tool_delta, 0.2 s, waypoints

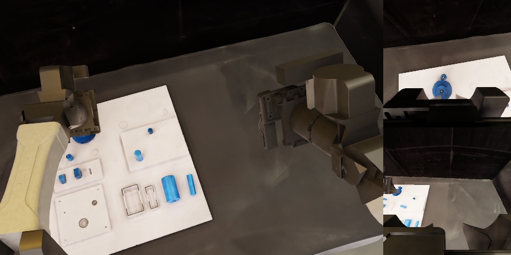R 167 543 271, -25 66 71, 95 0 33, 74. L -258 718 339, -9 85 51, 99 1 16, 39. Camera 766, 0 90 43, 100 0 0

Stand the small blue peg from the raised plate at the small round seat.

R500500500500500500500 L518537462498505503496
